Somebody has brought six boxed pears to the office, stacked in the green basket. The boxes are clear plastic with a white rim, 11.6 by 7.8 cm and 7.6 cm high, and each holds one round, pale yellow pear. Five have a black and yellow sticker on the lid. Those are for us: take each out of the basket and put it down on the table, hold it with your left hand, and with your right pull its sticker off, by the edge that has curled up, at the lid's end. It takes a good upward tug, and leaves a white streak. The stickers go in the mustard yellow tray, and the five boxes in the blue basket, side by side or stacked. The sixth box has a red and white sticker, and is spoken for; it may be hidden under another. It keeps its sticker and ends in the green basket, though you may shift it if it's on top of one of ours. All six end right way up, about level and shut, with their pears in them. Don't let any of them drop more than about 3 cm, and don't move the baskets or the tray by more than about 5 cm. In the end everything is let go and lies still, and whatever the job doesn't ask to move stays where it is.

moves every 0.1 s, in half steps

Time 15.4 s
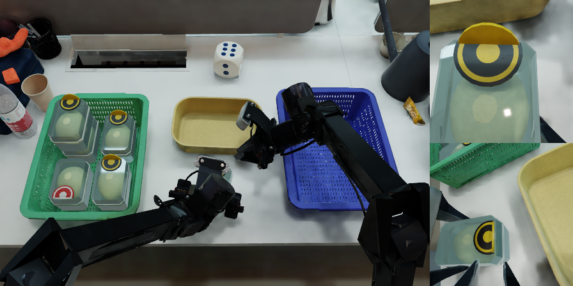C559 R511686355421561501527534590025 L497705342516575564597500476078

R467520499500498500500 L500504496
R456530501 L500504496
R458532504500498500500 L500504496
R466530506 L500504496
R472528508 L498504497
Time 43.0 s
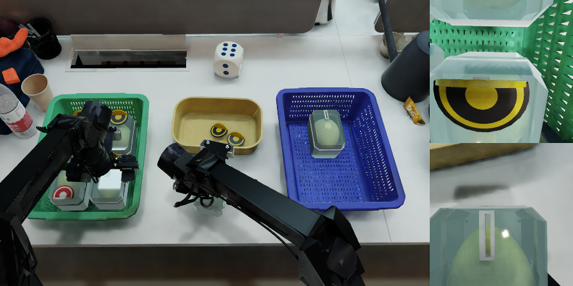C559 R497701340514591538596497471078 L435699346499600509600500503078

R499482503 L500480504
R498482504 L500482504
R498482504 L500482504
R498482504 L500482504
R498482504 L500482504
R498484504 L500488504
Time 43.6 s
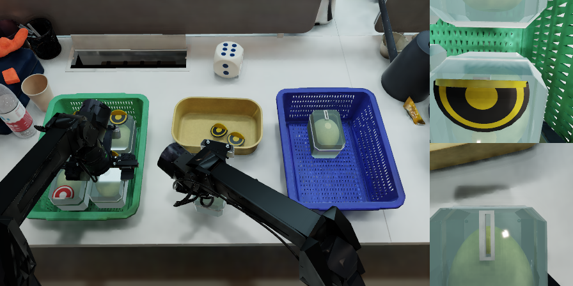C559 R497700340514591538596498471078 L435697346499599511600500502078

R499488503 L501494502
R498494501
hold
hold
hold
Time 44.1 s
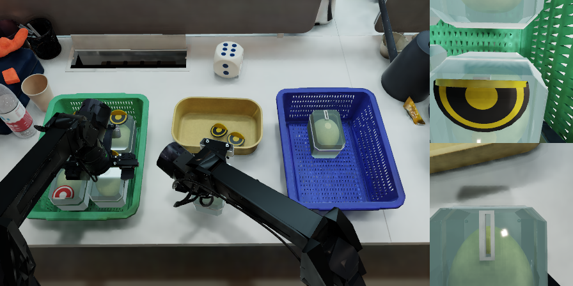C559 R497699340514591539596498471078 L435697346499599511600500502078

hold
hold
hold
R511478498502498499490 L500476500
R520458498500496500490 L501454502500502500490
R546426498499492498490 L511416498500506500490
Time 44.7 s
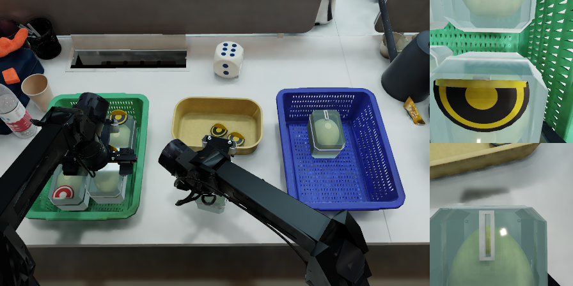C559 R499694340513591540596499472078 L435690347499599512600500502078

R564410498499490498490 L519394493497510499490
R591406499499486498490 L545388489497514499490
R608414500497484499490 L565398484493514500490
R623444503495482499490 L598438480491514501490
R629466508495482499490 L616468479491510501490
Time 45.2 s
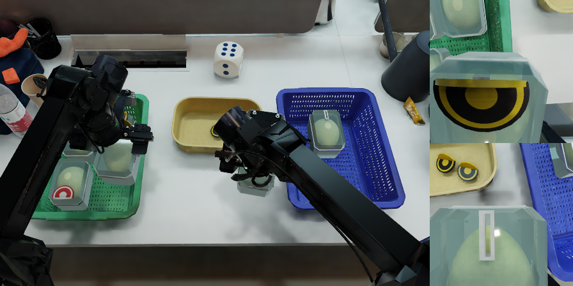C559 R525672342510590542598498480078 L452665347501599514600500491078

R631494516496482500490 L630508482491510501490
R629508524497480502490 L633534487494508501490
R622532527498478504490 L625568490497508502490
R615550531499478505490 L615588493498508501490
R595578534500478504490 L599608501500506500490
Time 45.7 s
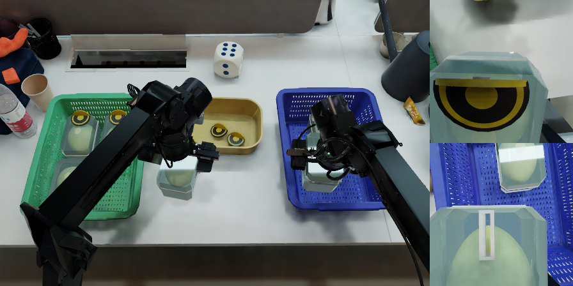C559 R560678346508592539599497488078 L482677342502599510598500480078

R581596537503476505490 L589622504501506502490
R550600533502478508490 L570616504503506501490
R530594533504482507490 L559604504503506501490
R507578526504486507490 L534578505
R495562519505488509490 L518564506502502499490
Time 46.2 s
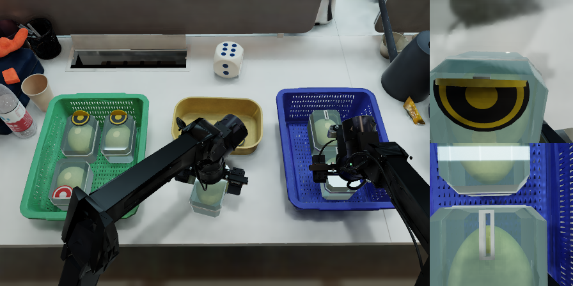C559 R573699350504592539600497497078 L496701342502599510597501476078

R490542515505492509490 L505546504
R488530512502494508490 L503536505
R489518509502496508490 L499522503
R490512506502496508490 L498514501
R489508505501496506514 L498510501498500501514
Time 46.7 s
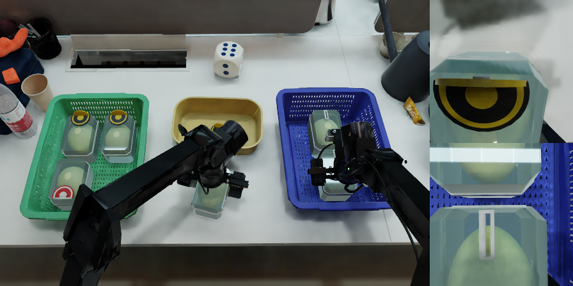C559 R573703351503591541600497499079 L497705342503599511597500476079

R487508506500496507512 L497510499498500501512
R489508505500496507509 L497510499498500501509
R488510500498496508500 L496510498
R491512496497496507500 L498508497
R495510496 L498506497
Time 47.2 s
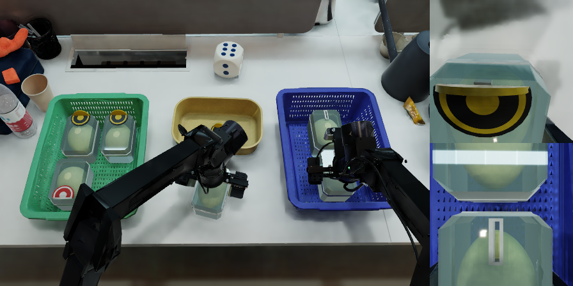C559 R572703352500591542600500500088 L497706343503599511597500476088

R498506497 L498504497
R498482492 L498502497511500498500
R498458485 L499502498520500495500
R498432478 L505494504542500488500
R495418477502498499500 L510490508556500485500
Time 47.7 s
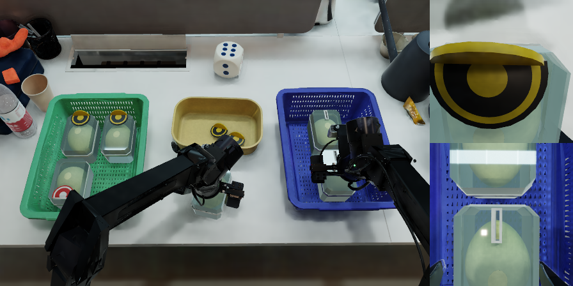C559 R572695349499591542600500500088 L495708340505597525597502475088

R472434482505484501500 L512488512561500482500
R452452490509472504500 L512488516560498480500
R417464501514452512500 L511484519551498483500
R391464510520438518500 L512482516539498488500
R372466517523428526500 L509482515529498490500
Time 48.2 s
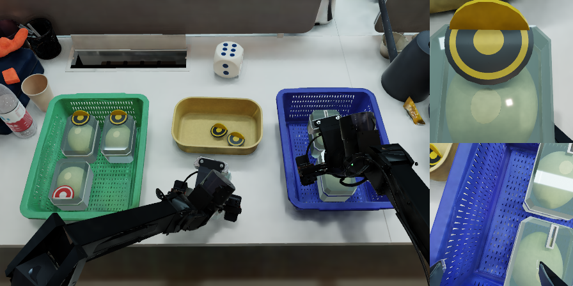C559 R555686349477585547594508533088 L496709340514581557597501475088

R366470518520424530500 L506486510521500492500
R363480517514422534460 L506486510513500494500
R361486514510420536460 L507486508508500498500
R372492509503424536460 L504488507506500499475
R381494504499428533469 L503488505504500500475
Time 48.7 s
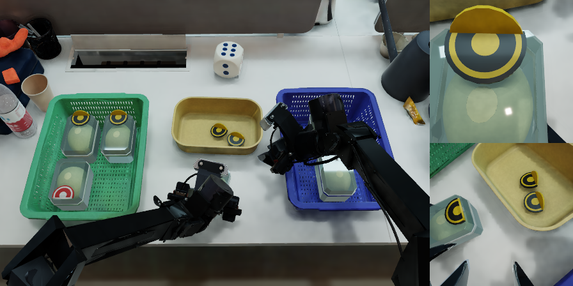C559 R524683355432570524554525580037 L496708341516577561597500475078

R409498497494444525482 L503488505504500500487
R431500490493458519494 L501490506504500500487
R457496491494472513500 L501494506503500498487
R471496492495480510500 L501500506
R483494491495488508500 L503500505
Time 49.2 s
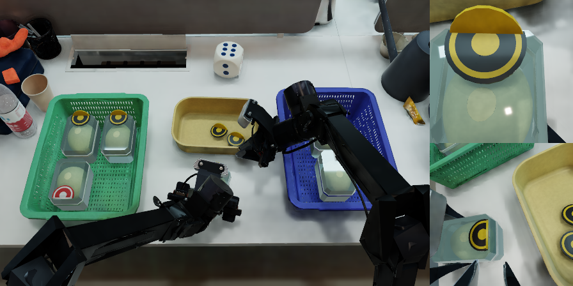C559 R512685356422562503529532590025 L496708341516577562597500475077

R490494492496494505500 L503500505
R495492491 L502500503
R495492491 L500500504
R496492493 L501500506
R494492494 L502500503
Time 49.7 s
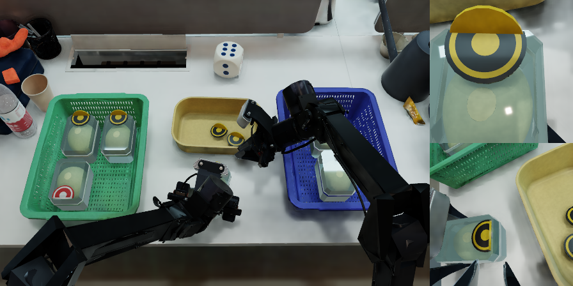C559 R511684355421561501527534590025 L496708341516577562597500475077

R495494496
R498498497
hold
hold
hold
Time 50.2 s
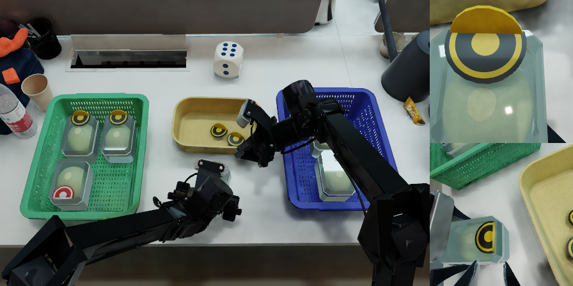C559 R511684355420561500527534590025 L496708341516576563597500475077

hold
R483512499 L501502497
R466526497 L500504496
R454536497 L500504496
R454542502 L500504496
R463540508 L500504496
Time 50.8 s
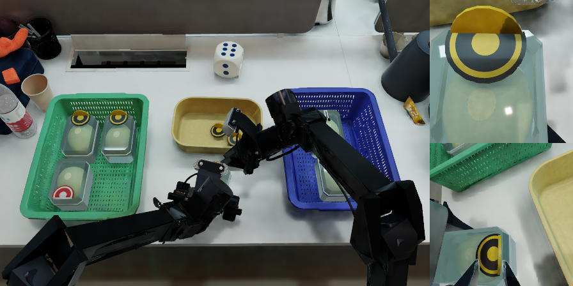C559 R502690353420560498524535590025 L496708342516576563597500475077

R468536510 L500504496
R477528509 L500504496
R485524509 L500504496
R494516509503502498475 L500504496
R500510507502502496475 L500504496
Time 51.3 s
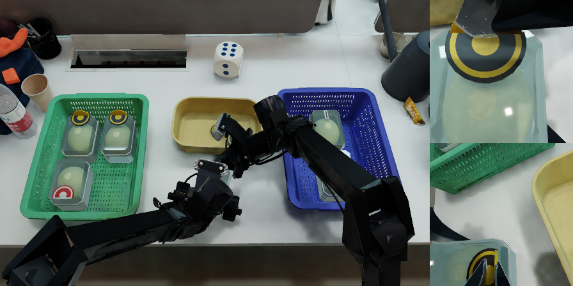C559 R498694353420560499525534590007 L496708342516575564597500475077

R501506506502502496489 L500502496
R500504500 L500502496
R501504502 L500504496
R501504502 L500502496
R501504502 L501502497
R500504500 L501502497
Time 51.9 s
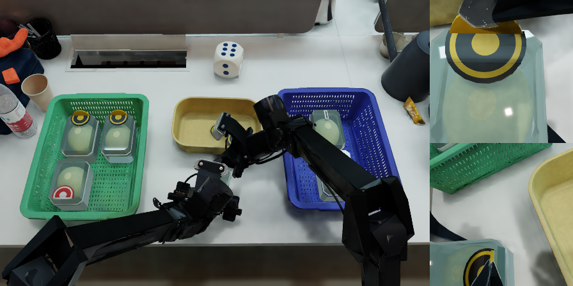C559 R498695354420560500526534590002 L496708342516575564597500475077

R501490502 L501502497
R503474501
R510460501
R513448502
R513452502503500505499 L497502499
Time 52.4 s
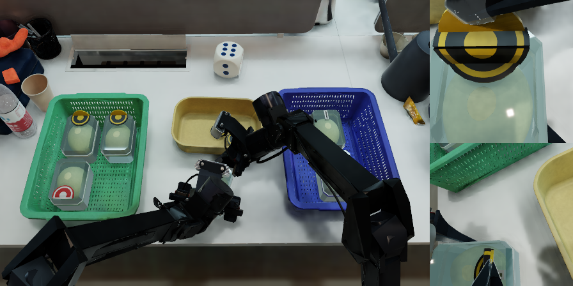C559 R498692352422563497526536589002 L498708341518576562596499474077

R516456511506502506499 L494502501
R513460513509502506499 L490502503
R505476504505500504499 L492502502
R499486498 L492502502
R499488498 L494502501
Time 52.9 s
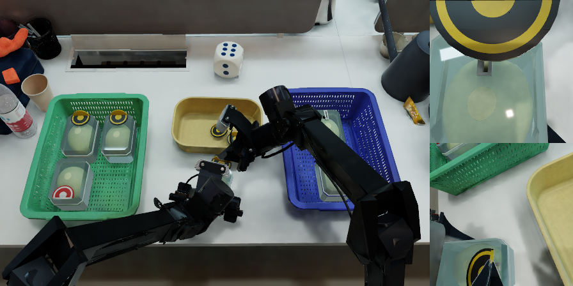C559 R501688354422562500528535590002 L497708341517576562597499474077

R498488501
R498486501
R498488501
R498490501
R501494502
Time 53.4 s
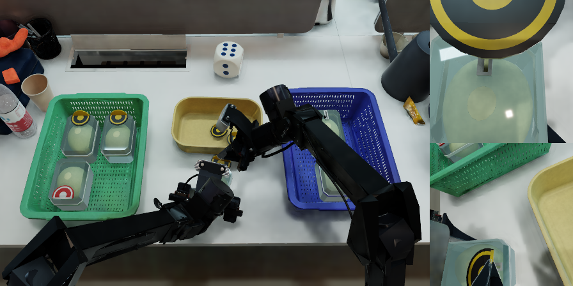C559 R501687354421561500527534590002 L497708341517576563597500474077

hold
hold
hold
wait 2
R495500519503510498499 L500500500500500500514
R492502540505518497499 L500500500500500500512
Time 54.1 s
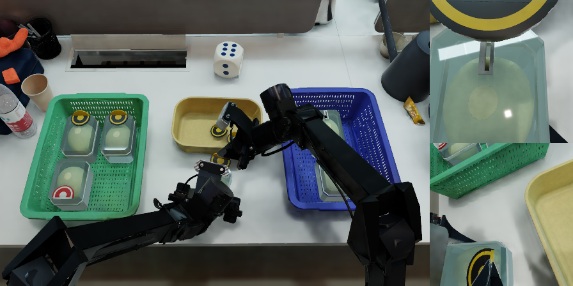C559 R500686356421561503529533590002 L496709341516576563597501475084

R488508573510536489499 L503498501500500500508
R484516596510548485499 L511492503
R480532617508560479499 L508474493
R480544629507568477499 L506458482
R485558626506570475499 L501436471
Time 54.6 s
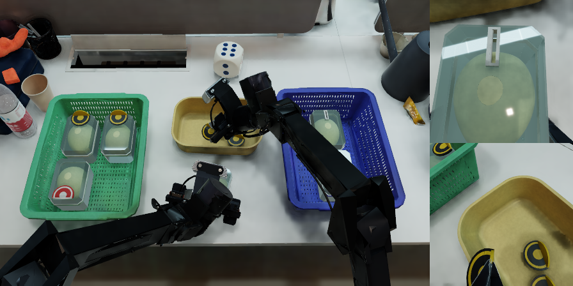C559 R495689380437568538565518574002 L495705338515577562597501475088

R490566618502568476499 L495426465
R495572592499552479499 L483428473
R499578564495538484499 L474438481497498499500
R502568538495524489499 L449450508491494501500
R502558522498516492499 L429458529488494500500
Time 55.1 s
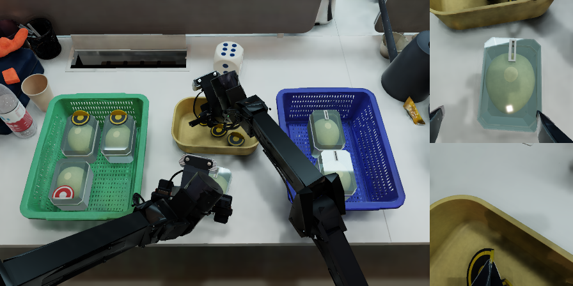C559 R492704398459574554585509552002 L487690336513578561598500478088

R499540514499510494499 L406460545485492502500
R500530512500506496499 L399458549482494501500
R505524504500504496523 L394462553480496502500
R507518503500504496523 L392468554479498501500
R505512504501504497515 L390478555479498501500
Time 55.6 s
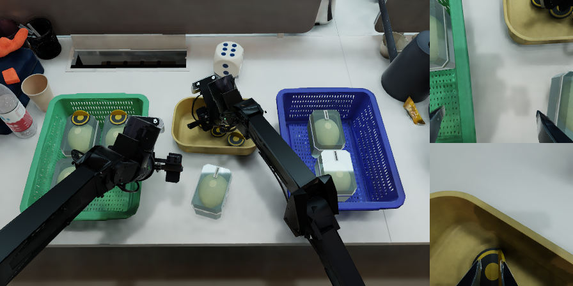C559 R491708399460574554586509551023 L459682351505586551599500489088

R505506504 L392488554479496501500
R510486497 L392494554479496501500
R515462491 L392498556478496499500
R516436481501508497500 L392506556480498498500
R517430471501510497500 L392512554480498498500
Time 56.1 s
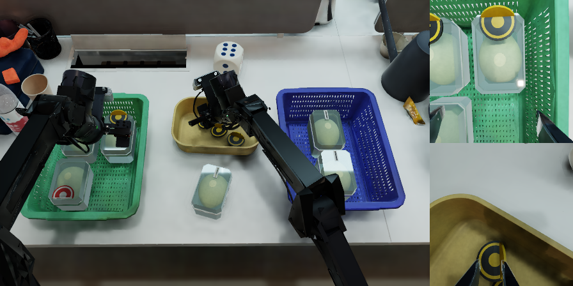C559 R493700396462575554587509549024 L430682366500593536600501497088

R513458436495524491500 L405514548482498497500
R507480411490536487500 L417516544484498496500
R499480383487548487500 L441512531488500496500
R504476367484556489500 L460510522491500496500
R514476358482562490540 L481502514495502496500
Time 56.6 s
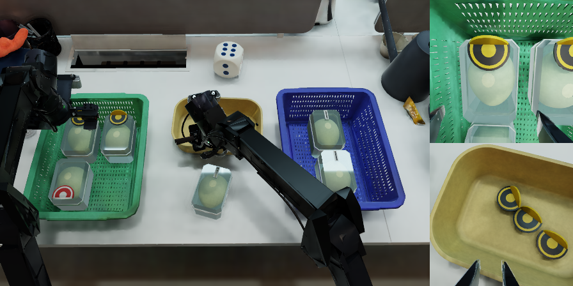C559 R492692370484583554598505521031 L411686376498597526600502502088

R519480358479564489540 L489502509497502495500
R521486365480560491540 L499498505
R523486372480556491532 L505498501
R524488404487546494519 L507496500
R522490428491536494507 L508496502
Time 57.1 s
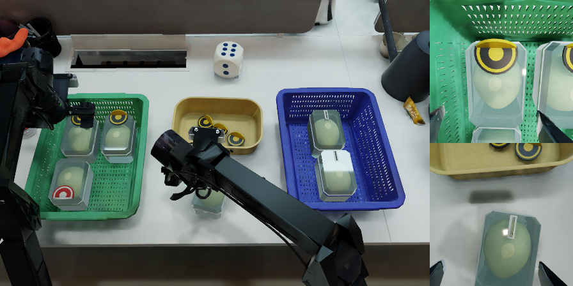C559 R492688340506590542599501483088 L409686376498597525600501502088

R519492458496526493500 L510496501
R517494474499518494500 L508496502
R514496489501510495500 L505496501
R514500496503506493500 L503496501
R514500501503504493500
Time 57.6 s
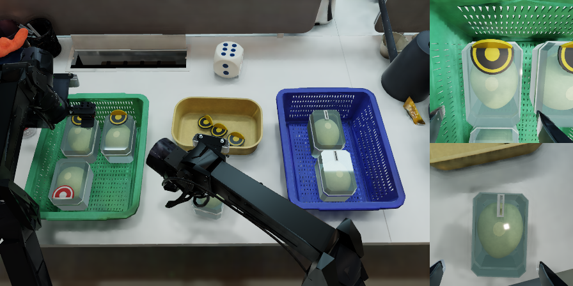C559 R493687335510592539597501474088 L410686376500597525600500501088

R513500502503502493500
R511500503503502493500
R511500503503502493500
R510500501503502493500
R504500500
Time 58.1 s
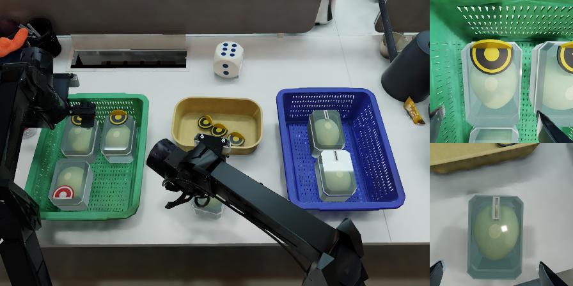C559 R494686336512591540596499473088 L410686376500597525600499501088

hold
hold
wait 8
R501522506 L501518506491498501500
R503544512500504500500 L500534512481496500500
R502560520 L500562507477496500500
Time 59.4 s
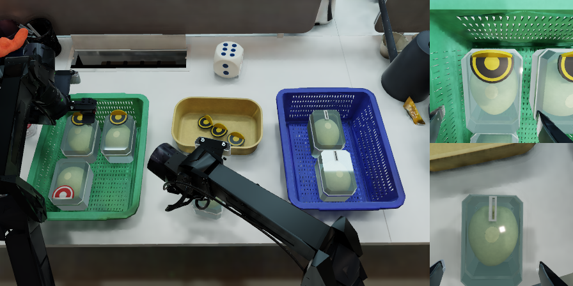C559 R495692336515591540596497472088 L410688379501598521600499501088

R502564522501504502500 L500576500477496500500
R502564522 L499568503485498502500
R501560521 L499562503491498501500
R500544516 L498546504
R499530514 L499536505
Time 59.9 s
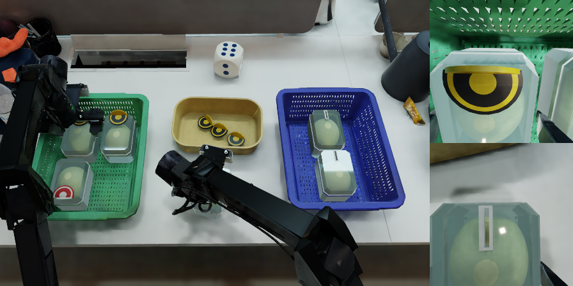C559 R496705340515590540595497470088 L410701379501599512600499502088

R498512508499500503475 L499524503498498501475
R499506505499500503475 L498516501498498501475
R498502501499500503486 L500512500498498501487
R498502501499500503486 L499512498498498501487
R498502501499500503486 L499512498498498501487
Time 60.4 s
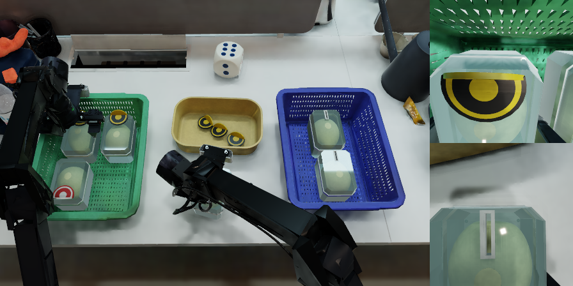C559 R496706340515590540595498469078 L410702379500599512600500502078

L500512500
L500512500
R498488501 L500498500
R498474501 L500484500
R497464499 L501474497
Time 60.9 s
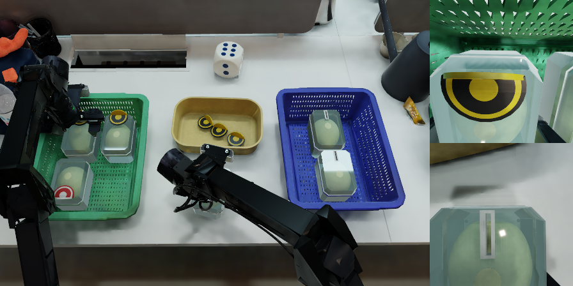C559 R496705340514591539595498469078 L410701380500599511600499503078

R500458500 L500464496
R501462502 L499464498
R503466501 L500470500
R501472502 L499482498
R499476503 L501488497
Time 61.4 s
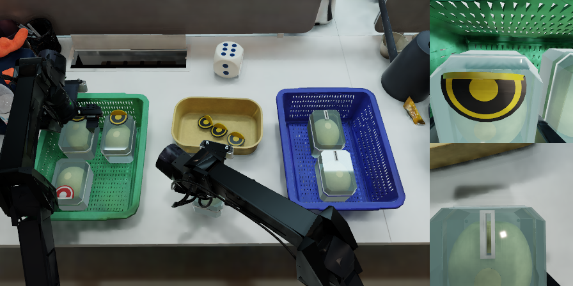C559 R496702340514591538595498469078 L410697379500599510600499503078

R499478503 L499490498
R499480503 L500490500
R501482502 L498488501
R499482503 L499486503
R499482503 L498488501
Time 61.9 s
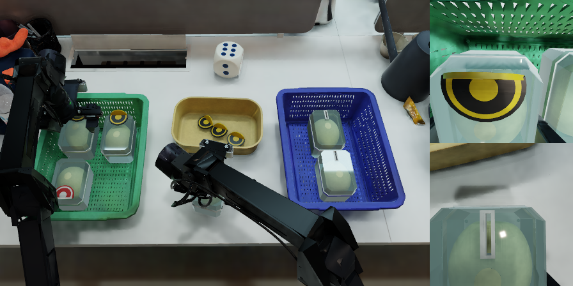C559 R496700340514591538595498470078 L410697379500599511600500503078

R501488502 L500494500
R504494502 L500494500
R504498502 L500494500
L500496500
hold
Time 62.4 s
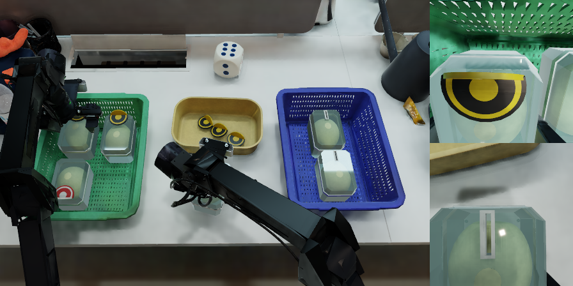C559 R496699341514591540595498470078 L410696379500599511600500503078

hold
hold
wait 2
R512484509500498500490 L500478500506502499490
R524468516 L503456501512504500490
R547442528500492500490 L512418500523506500490
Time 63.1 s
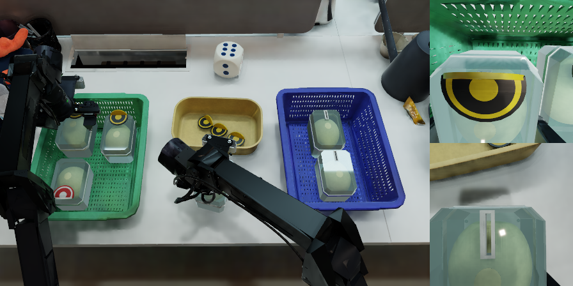C559 R499695342514590540596498471078 L410690379499599515600500502078

R564424536500490500490 L522396498529508498490
R578412544498486501490 L554390488531510497490
R586412549497484502490 L579396480531512497490
R592424552496482500490 L607424468524512497490
R596434554496480500490 L619446465520510498490
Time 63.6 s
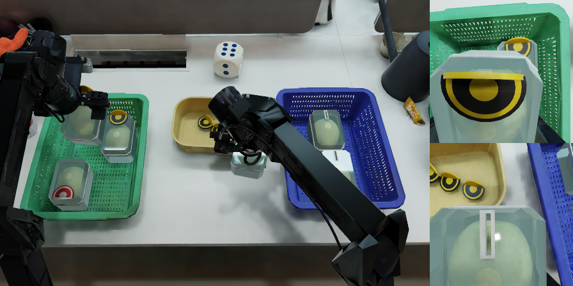C559 R521675355511590542598498478078 L427666371502593536600500493078

R602458557496480500490 L626474461511508498490
R606478560497480502490 L628492460506506499490
R607500564498480504490 L627512458502504499490
R604510571499478505490 L625522459499504498490
R600522573500478507490 L621538460496504500490
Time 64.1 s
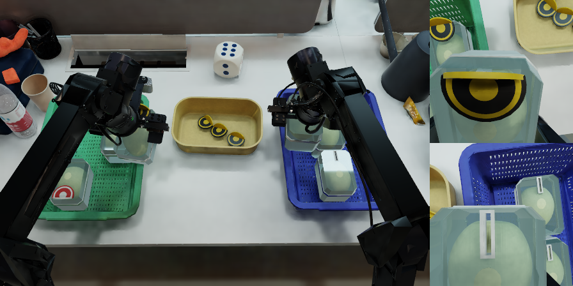C559 R551671370508591540599497488078 L459667358506594535599500484078

R598534574500478507490 L619550461492504502490
R583542567500480507490 L613566462488502503490
R567540560501482506490 L608582465483502503490
R533540543504484507490 L597598467480502505490
R511542530505488509490 L592604467478504506490
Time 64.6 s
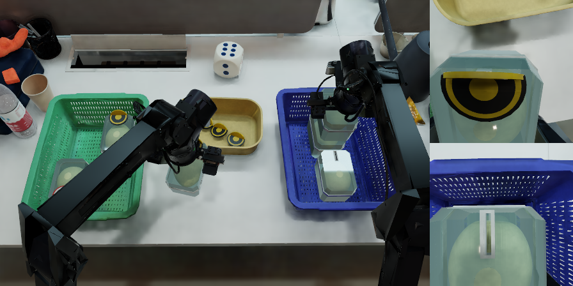C559 R572681381505592539600496497078 L486684347504598521597501478078

R493534519503490510490 L577598472481504504490
R486524515503494510490 L562588479483502503490
R487512513505496509490 L537568492490500503490
R487506513505496509490 L521560496494500501490
R488506507501496509514 L510544501
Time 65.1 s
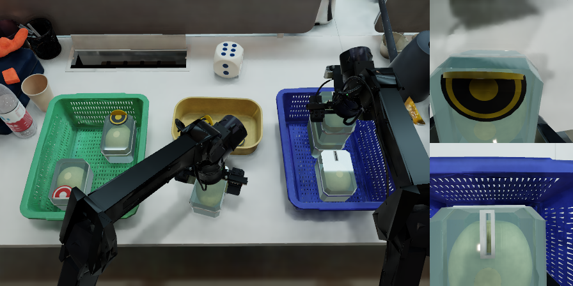C559 R572685382503591540600497499079 L496701342503599512597500475078

R487506506500496507512 L505536501
R487506506500496507508 L503524501
R488510503498496508500 L503516501
R491486496499496505500 L502512499498500501514
R494464487 L502512499497500502512
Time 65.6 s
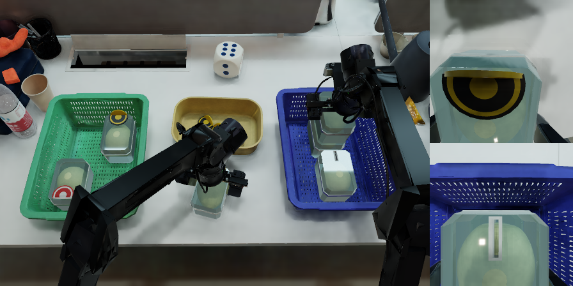C559 R571682383501591541600499500088 L497703343503599512597500475084

R497440476 L499512498497500502509
R495428468498498501500 L498514497
R471444464503484505500 L497516495507500500500
R447470462507472508500 L497514495520500498500
R408500460515450514500 L502504503540500490500
